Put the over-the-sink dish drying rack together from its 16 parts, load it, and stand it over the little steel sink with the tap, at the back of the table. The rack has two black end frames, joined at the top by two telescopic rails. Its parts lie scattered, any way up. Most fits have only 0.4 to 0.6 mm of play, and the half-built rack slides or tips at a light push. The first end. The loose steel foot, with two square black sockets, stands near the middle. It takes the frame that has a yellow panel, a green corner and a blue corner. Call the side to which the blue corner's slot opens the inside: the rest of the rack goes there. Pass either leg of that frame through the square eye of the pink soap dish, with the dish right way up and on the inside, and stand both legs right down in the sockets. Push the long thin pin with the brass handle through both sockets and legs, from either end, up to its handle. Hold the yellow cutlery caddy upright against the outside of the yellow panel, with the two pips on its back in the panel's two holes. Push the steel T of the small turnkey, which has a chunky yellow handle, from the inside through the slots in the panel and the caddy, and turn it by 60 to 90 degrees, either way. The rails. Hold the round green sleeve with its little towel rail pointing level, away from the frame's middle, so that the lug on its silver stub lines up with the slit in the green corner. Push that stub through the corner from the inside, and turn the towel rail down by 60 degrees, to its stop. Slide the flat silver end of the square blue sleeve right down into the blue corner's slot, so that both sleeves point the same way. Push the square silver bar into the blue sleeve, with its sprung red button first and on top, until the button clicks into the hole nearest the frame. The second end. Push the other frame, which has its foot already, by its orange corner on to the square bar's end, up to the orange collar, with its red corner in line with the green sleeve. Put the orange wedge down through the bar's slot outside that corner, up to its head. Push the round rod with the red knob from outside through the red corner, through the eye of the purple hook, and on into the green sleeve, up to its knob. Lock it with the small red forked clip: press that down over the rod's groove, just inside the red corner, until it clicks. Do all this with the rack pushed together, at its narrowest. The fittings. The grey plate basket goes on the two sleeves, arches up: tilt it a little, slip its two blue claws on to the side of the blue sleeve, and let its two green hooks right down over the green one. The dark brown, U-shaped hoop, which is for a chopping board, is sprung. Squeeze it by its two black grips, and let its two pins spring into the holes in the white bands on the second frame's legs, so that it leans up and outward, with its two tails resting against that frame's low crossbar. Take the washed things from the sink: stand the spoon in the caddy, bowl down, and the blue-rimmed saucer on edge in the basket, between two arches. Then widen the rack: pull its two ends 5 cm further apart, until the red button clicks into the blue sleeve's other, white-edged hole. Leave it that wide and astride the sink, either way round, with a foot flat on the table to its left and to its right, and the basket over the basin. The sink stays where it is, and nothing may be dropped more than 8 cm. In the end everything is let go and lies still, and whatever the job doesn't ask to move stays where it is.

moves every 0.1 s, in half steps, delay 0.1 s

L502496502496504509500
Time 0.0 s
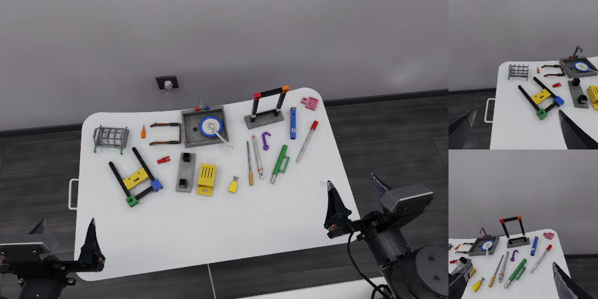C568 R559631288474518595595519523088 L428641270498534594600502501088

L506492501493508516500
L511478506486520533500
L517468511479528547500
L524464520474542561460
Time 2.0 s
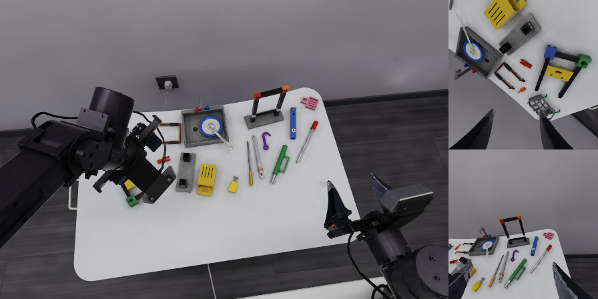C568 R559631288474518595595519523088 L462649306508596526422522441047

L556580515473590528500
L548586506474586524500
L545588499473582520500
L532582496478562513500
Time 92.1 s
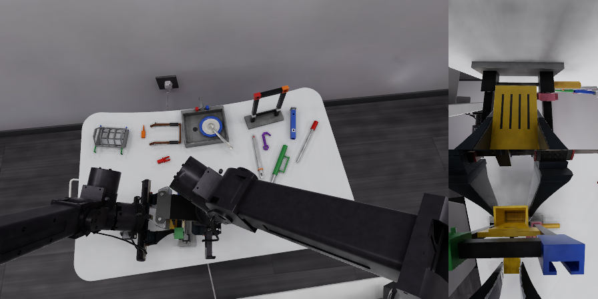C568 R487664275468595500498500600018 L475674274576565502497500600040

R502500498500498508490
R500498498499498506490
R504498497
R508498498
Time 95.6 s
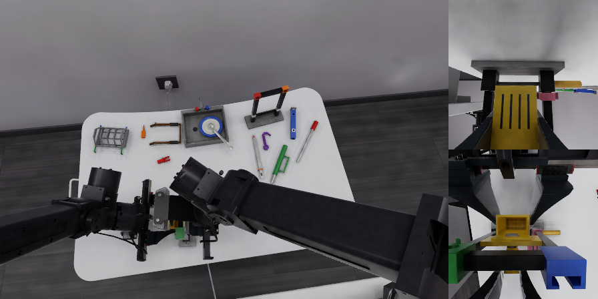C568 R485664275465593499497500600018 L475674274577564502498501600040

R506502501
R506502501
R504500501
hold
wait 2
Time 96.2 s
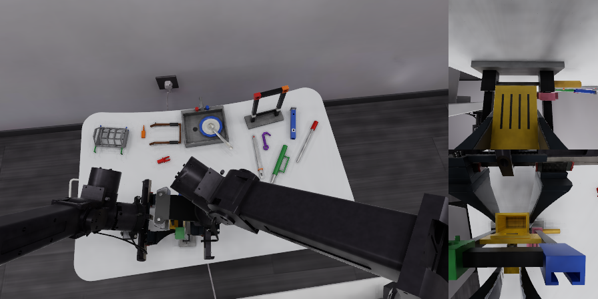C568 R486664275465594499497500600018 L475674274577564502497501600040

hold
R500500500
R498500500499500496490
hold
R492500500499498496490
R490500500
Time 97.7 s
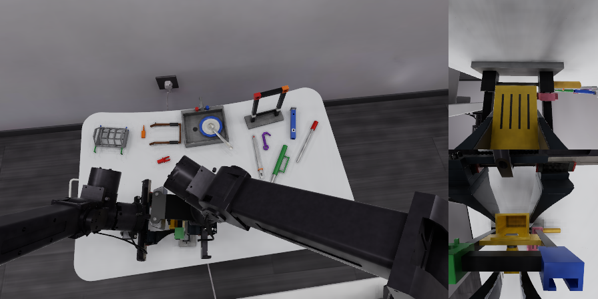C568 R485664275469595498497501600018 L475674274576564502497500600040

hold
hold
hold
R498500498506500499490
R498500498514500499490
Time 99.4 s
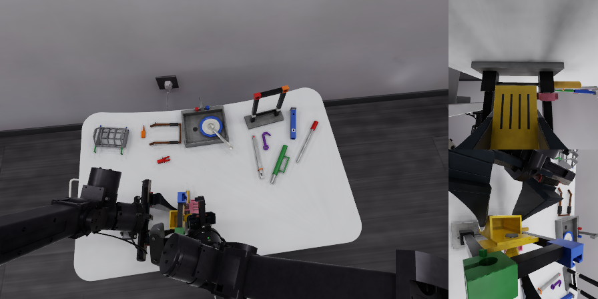C568 R485664275468576557498439579018 L475674274576564502497501600040

hold
hold
R498500500500498500514
R498500500500498500509
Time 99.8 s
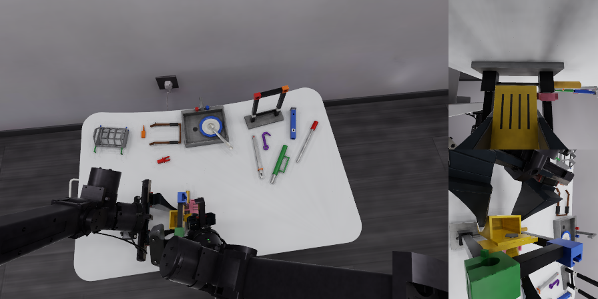C568 R484664275468576557497439579019 L475674274577564502497501600040

R500500500500500500507
hold
R504498501
R504498501
R504498501
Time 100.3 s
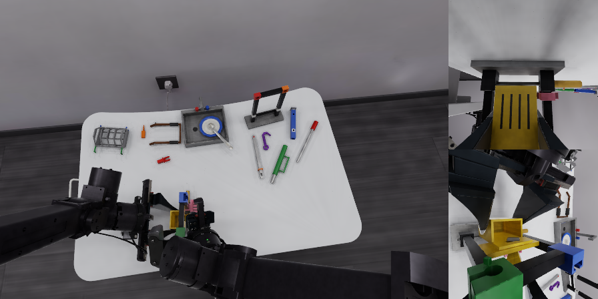C568 R484664274468576557497439579026 L476674274577564502498500600040

hold
R505488493
R507480486
R515464472
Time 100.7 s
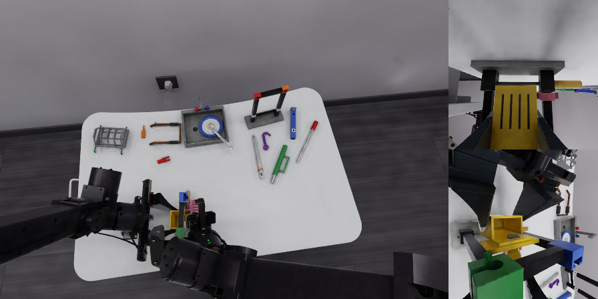C568 R485663273468576557497439579026 L476674274577564502498500600040

R521454465498500498500
R521464471490496492500
R519478484485494485500
R518502498469488476500
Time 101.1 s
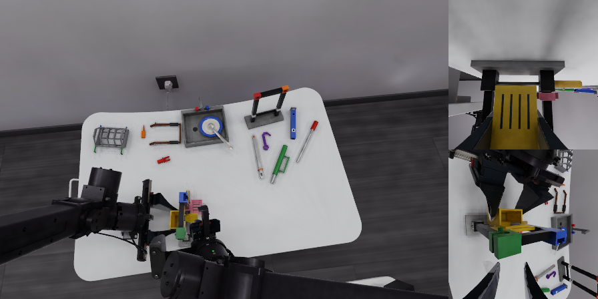C568 R488656269470579554494442582026 L476674274577564502498500600040

R518516507455484470500
R523524512437484470500
R530528508425484472500
R534516505417490482500
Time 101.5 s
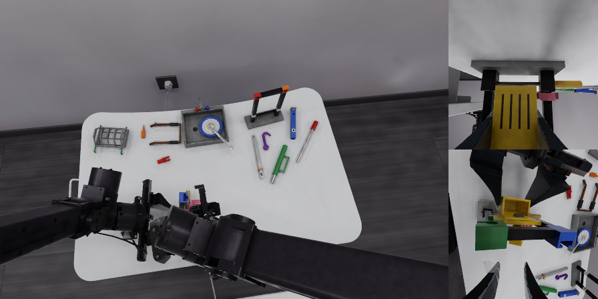C568 R491658273482596522482475595026 L476674274577564501498500600040

R535506503412496491500
R524494499411506504500
R516488497408512511500
R499488496409520516500
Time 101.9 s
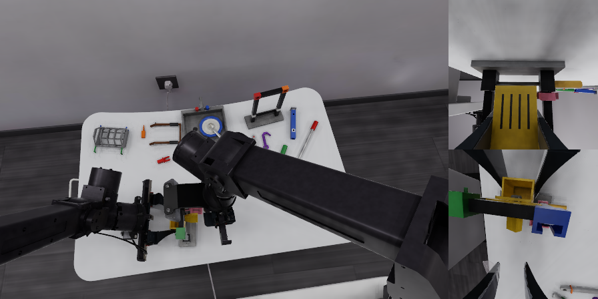C568 R495658278481594472488526596026 L476674274577564501498500600040

R489490498412524520500
R480494500423526522500
R472496504431528522500
R467500499447526519500
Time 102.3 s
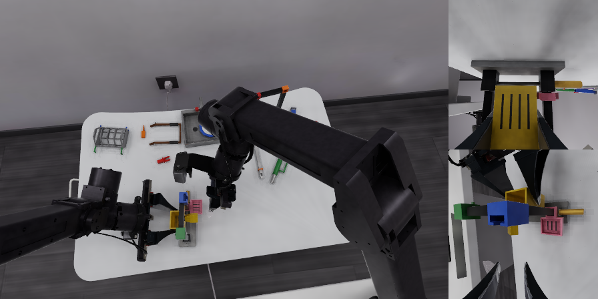C568 R493659281464570438498566576026 L476674274577564501498500600040

R466504493457522517500
R470504484472514512500
R476504480482510510500
R485498485491506506500
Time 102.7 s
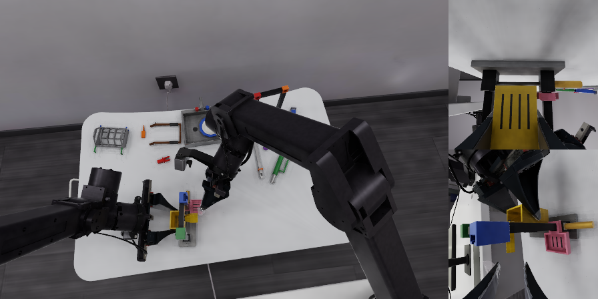C568 R489662280454556432501577563026 L476674274577564501498501600040

R489494488493502506500
R493490493495502505500
R495488495495502505500
R495488495493502504500
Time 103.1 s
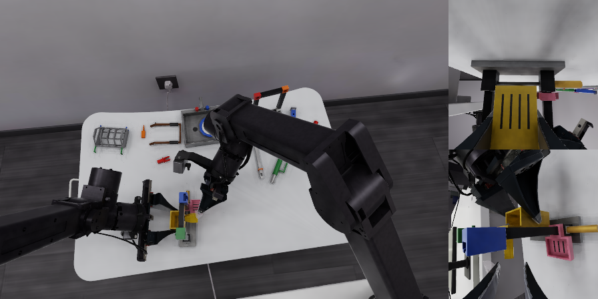C568 R488663279453556432501577563026 L476674274577564501498501600040

R495486495493502504500
R497490495495500503500
R497496496
hold
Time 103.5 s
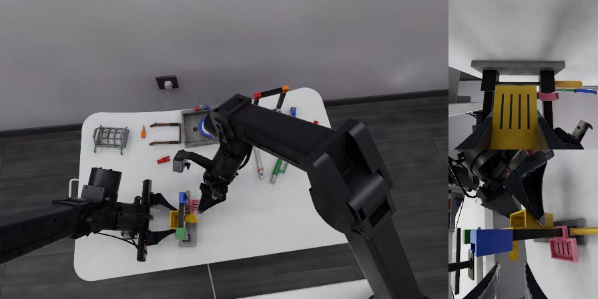C568 R487661278452554431500579561026 L476674274577564501498501600040

hold
hold
hold
hold
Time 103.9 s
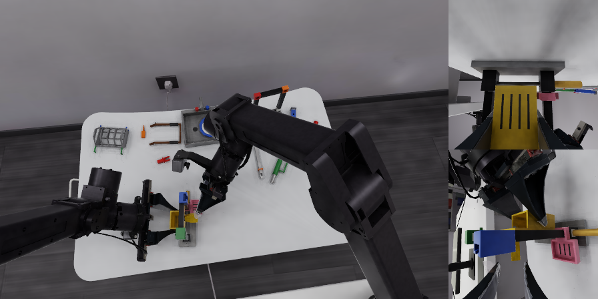C568 R487661278452553430500579561026 L475674274577564501498501600040

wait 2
R497508495497498505500
R494514489496494509500
R494512489495494507500
R494508489
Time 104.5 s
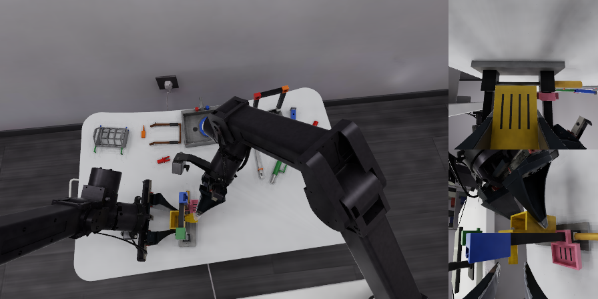C568 R486664277452550428496581559026 L475674274577564501498501600040

R492504491
R492508489
R492508489
R492508489
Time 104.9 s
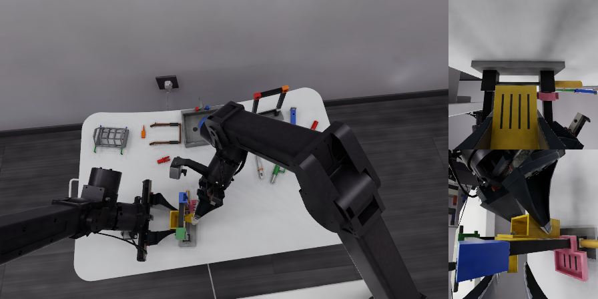C568 R485665275452549427494581559026 L475674274577564501498501600040

R493506493
R495502497
hold
hold
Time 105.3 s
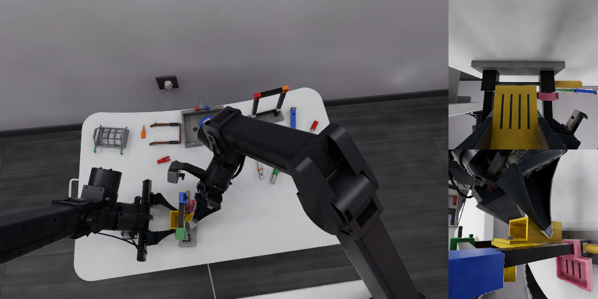C568 R484666274452549427494581559026 L475674274577564501498501600040

hold
R500498502500500502474
R500498502500500502474
R500498502500500502487
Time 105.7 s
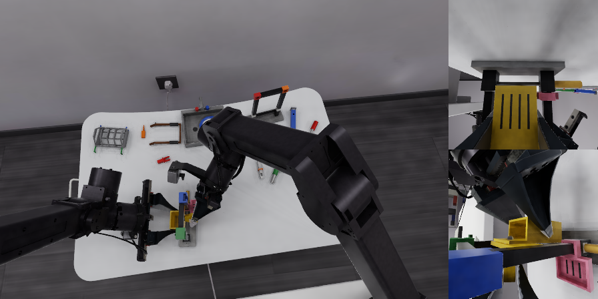C568 R484666273452549427494581558011 L475674274577564502497501600040

R500500502502500500490
R502500502502500500490
R502500502502500500490
hold
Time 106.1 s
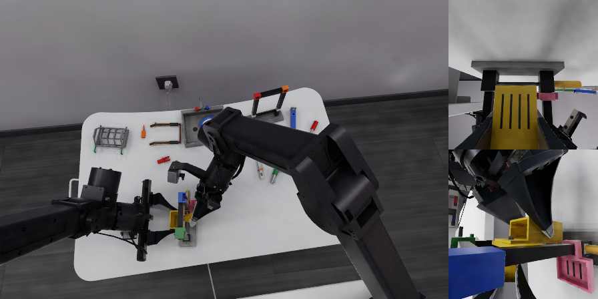C568 R484666273452549427494581558011 L475674274577564502497501600040

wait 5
R500500500508500500490
R500502500516502501490
R498502502527502501490
R496502503531502500490
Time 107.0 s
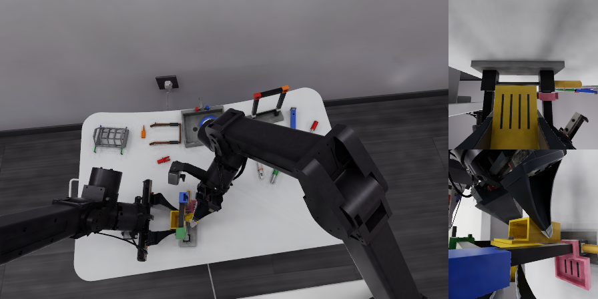C568 R484666274451555433494575566011 L476674274577564501498500600040

R496502503533502499490
R496502503533502499490
R496502501533504499490
R496502501533504501490
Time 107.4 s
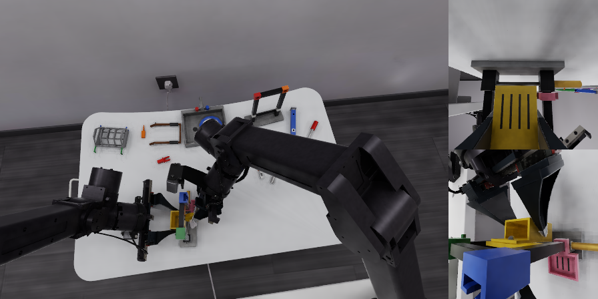C568 R484666274451569447495559581011 L476674274577564501498500600040

R496502503533504501490
R496502501531502502490
R496502501531502500490
R496502501531502500490
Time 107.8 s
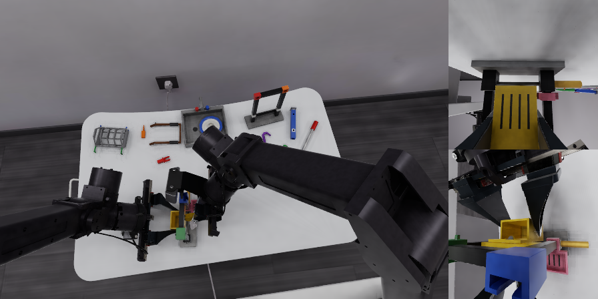C568 R484666274449578464496540591011 L476674274577564501498500600040

R496502501533502501490
R496500501533502501490
R496500501533504501490
R496500501533504499490
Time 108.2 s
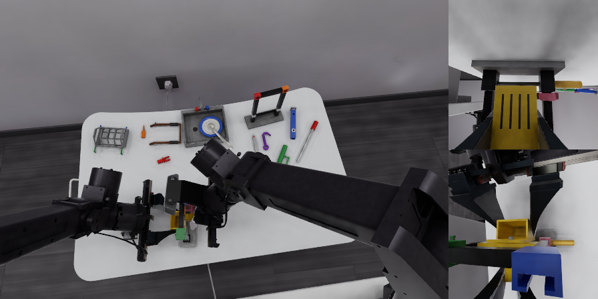C568 R484666275449584482498519598011 L476674274577564501498501600040

R496500499525502501490
R496500499518502500490
R496500499509500502490
R496500499
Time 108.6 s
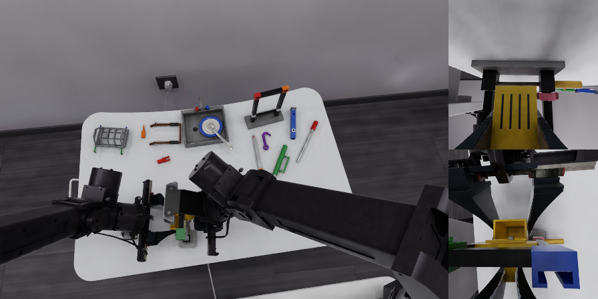C568 R484666275449586494499506600011 L476674274577564501498501600040

R496500499
R498500498
hold
hold
hold
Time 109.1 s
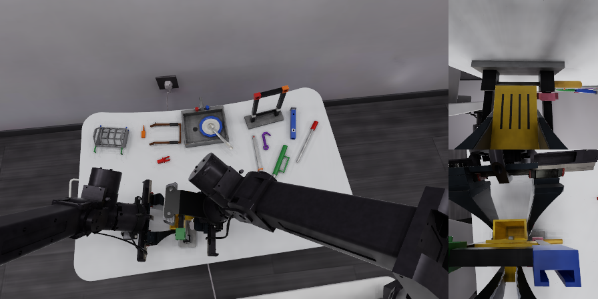C568 R484666275449586494499506600011 L476674274577564501498501600040

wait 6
R497500496
R498498492
R499498494
R497498496
R498498500500500500514
R498498500500500500509
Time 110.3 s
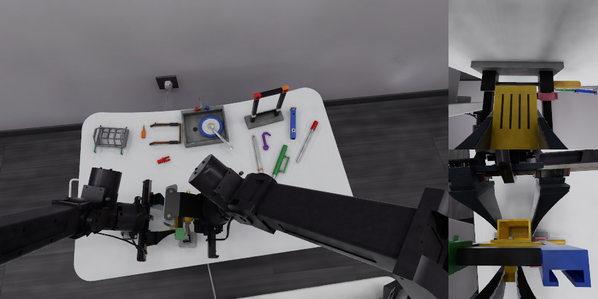C568 R484666274448585493498507600012 L475674274577564501498500600040

R498498500502502500506
R499500504
R501500506
R502502508
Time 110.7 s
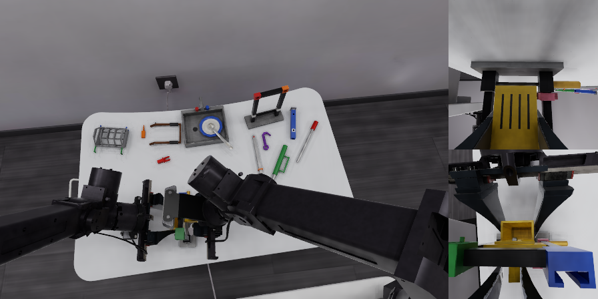C568 R484666273448585493498507600019 L475674274576564501498500600040

R501500506
hold
R507490503
R513478503
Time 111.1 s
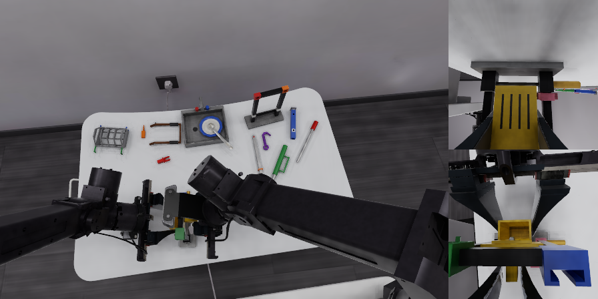C568 R484665274448585494499506600019 L475674274576564501498500600040

R525462503
R535454501
R540456504501494496500
R540462508503490493500
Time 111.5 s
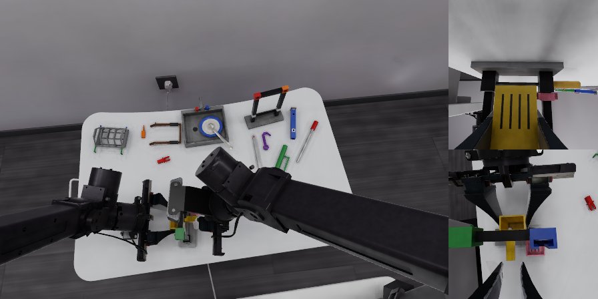C568 R489657276448585497500504600019 L475674274576564501498500600040

R547484531513480483506
R554500552525468472506
R567530576534452458500
R577552586536440448500
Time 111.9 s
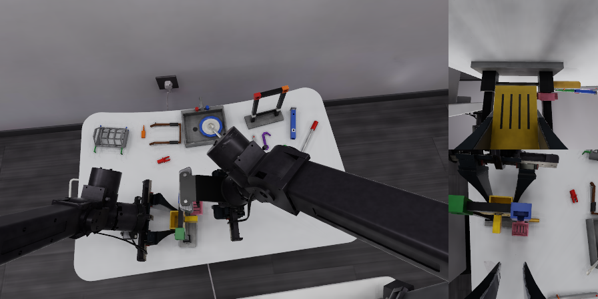C568 R497655286460592501483491598024 L475674274576564501498500600040

R589558586531432441500
R592552581524426438500
R597544574514422438500
R602540569506420438500
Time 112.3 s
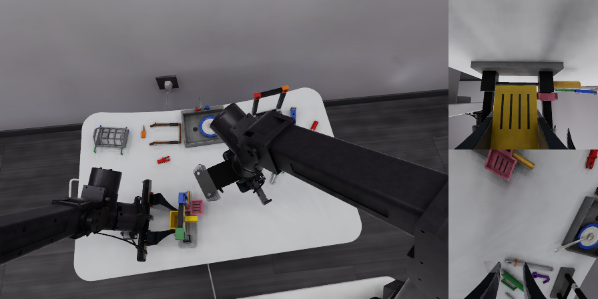C568 R513664303493599508442489580024 L475674274576564501498500600040

R601536557494424440500
R597534547488428443500
R582542532485442454500
R572548522485454464500
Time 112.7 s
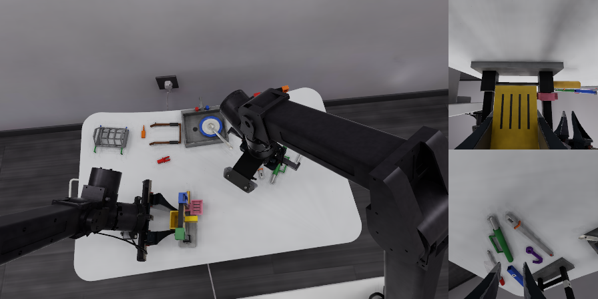C568 R529670314522597508415515550024 L475674274576564501498500600040

R547542511487472478500
R531534504491484487500
R514520497494492493500
R511512494495496495500
